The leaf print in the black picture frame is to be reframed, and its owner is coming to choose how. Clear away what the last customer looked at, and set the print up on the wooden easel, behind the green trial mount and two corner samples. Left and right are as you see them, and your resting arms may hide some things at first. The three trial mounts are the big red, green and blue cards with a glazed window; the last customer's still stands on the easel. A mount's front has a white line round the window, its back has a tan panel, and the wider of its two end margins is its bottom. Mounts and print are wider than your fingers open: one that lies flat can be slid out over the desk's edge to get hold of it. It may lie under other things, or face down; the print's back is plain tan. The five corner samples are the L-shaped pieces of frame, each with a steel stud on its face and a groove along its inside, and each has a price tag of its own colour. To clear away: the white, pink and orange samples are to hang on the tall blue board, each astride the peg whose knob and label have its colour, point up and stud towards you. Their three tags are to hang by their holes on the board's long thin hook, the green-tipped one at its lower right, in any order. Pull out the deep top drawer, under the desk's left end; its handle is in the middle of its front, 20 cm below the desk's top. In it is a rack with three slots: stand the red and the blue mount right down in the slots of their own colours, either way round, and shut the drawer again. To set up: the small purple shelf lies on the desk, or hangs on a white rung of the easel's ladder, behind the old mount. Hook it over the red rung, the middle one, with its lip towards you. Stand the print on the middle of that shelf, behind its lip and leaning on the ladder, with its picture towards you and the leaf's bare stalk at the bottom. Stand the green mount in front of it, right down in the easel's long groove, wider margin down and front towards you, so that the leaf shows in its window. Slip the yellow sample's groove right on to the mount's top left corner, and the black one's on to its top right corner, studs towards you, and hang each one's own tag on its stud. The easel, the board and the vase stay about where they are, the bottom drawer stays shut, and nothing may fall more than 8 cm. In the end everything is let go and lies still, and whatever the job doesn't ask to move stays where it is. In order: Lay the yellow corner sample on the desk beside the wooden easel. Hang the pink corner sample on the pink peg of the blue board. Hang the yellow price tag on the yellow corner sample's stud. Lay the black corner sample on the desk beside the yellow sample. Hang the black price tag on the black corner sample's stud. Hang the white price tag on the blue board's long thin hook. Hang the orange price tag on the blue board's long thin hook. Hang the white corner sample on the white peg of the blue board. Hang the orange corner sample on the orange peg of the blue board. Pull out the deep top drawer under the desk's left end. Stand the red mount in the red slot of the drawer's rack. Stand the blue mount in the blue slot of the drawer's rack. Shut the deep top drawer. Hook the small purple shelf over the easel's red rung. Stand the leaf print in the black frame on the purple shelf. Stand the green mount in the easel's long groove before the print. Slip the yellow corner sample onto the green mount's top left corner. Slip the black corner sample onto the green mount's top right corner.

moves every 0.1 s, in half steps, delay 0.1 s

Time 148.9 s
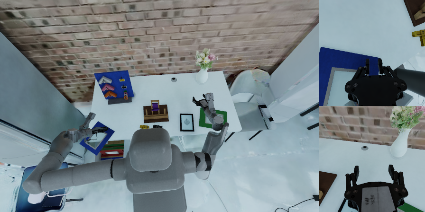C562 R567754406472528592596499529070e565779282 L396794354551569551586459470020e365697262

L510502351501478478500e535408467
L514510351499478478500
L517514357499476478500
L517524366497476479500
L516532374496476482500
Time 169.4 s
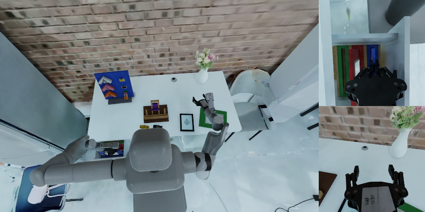C562 R567754406472528592596499529070e565779282 L412826325549587503507500400006e363710271

L498514501
L498514501
L499514498
L499510498
L498506501
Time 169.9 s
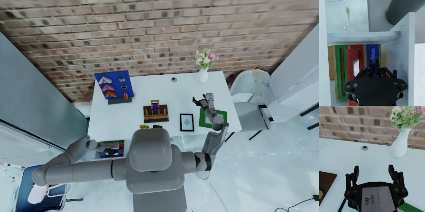C562 R567754406472528592596499529070e565779282 L412829325549587503507500400006e363712272

hold
hold
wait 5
L500502500500500500514
L500502500500500500514
L500502500500500500511
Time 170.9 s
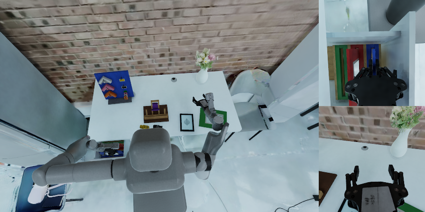C562 R567754406472528592596499529070e565779282 L412829325550587503507500400011e363712272

hold
hold
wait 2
L488484499
L479466498
L471456500
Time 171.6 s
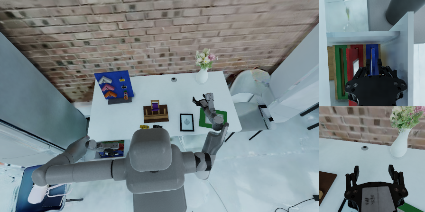C562 R567754406472528592596499529070e565779282 L410827324550587503507500400018e363709271

L472454501
L483452497509494496500
L495450494518488492500
L498454477518486492500
L501454469517486490500
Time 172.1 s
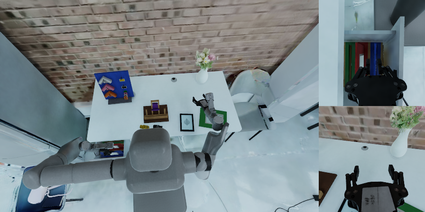C562 R567754406472528592596499529070e565779282 L407815324554583517514511402018e364696268

L504458455517484490500
L503462442517480488500
L504482426514478487500
L502500420515478489500
L503506444506486493500
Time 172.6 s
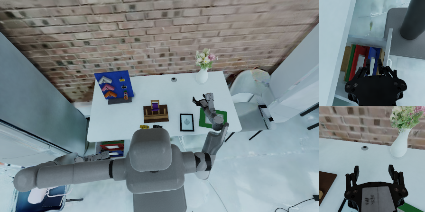C562 R567754406472528592596499529070e565779282 L409807312557571541532527409018e368685265

L499514450504486494500
L499516448512482492500
L502536436511480491500
L501548445509480491500
L502558464512480492500
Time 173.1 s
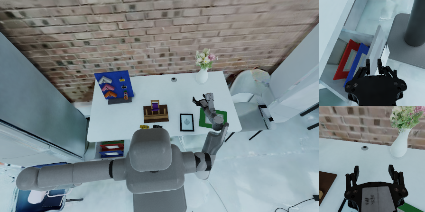C562 R567754406472528592596499529070e565779282 L408813300554562557547533418018e365694266

L502564479515480493500
L503566492515482493500
L504558498513486494500
L504544500511490495500
L504536500510490498500
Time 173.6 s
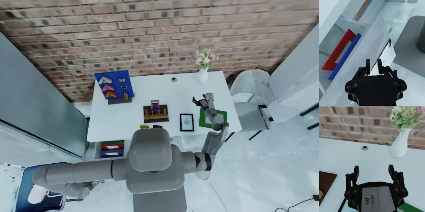C562 R567754406472528592596499529070e565779282 L408827300547551573561541432018e363716270

L503530501508490499500
L504526500505494498500
L502520499504494498500
L500516500504494500500
L501514502504496500500
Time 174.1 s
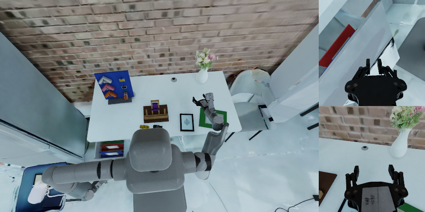C562 R567754406472528592596499529070e565779282 L408832300542545579566544439018e365728271

L501516502504496500500e509522485
L499514503504496498500e507520482
L499512498504496498500
L499508498
hold
